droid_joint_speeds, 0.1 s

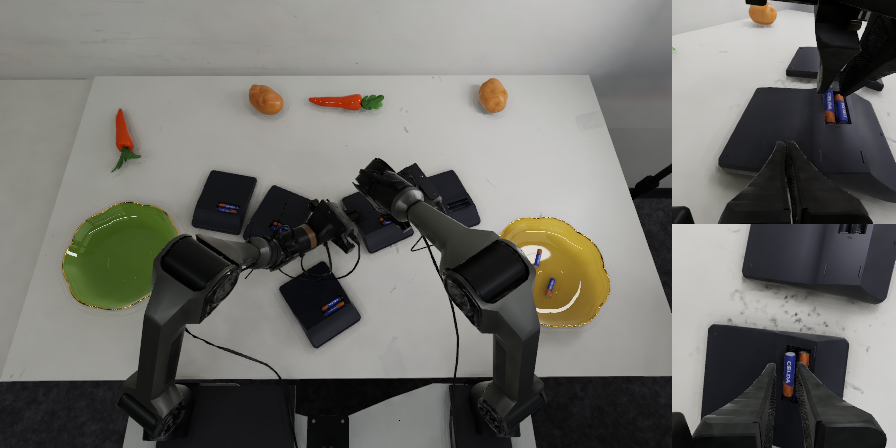R joints 32 120 -89 -22 62 101, 396 -136 57, 22 -25 -94, -85 -52 -5, 16. L joints -33 128 -58 29 -47 -14, 396 -54 27, 54 -76 -37, -81 -58 1, 0. Camera 5 -5 857, 41 -1 -91, -1 -100 0

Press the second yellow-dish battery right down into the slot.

[-0.01, 0.00, 0.01, 0.00, -0.01, -0.01, 0.85, 0.01, 0.00, -0.02, 0.01, 0.03, 0.00, 1.00]
